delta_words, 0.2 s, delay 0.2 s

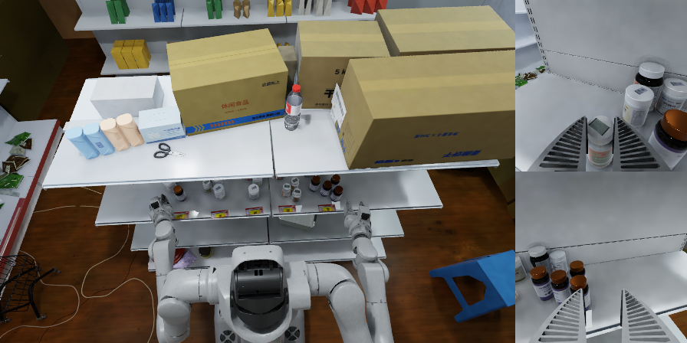R 432 1143 569, 18 46 87, 98 0 -20, 53. L -506 1220 638, -41 49 77, 88 0 47, 38. Camera 1304, -1 84 55, 100 1 0

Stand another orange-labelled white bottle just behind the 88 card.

R right 0 open 1 L up 13 close 7
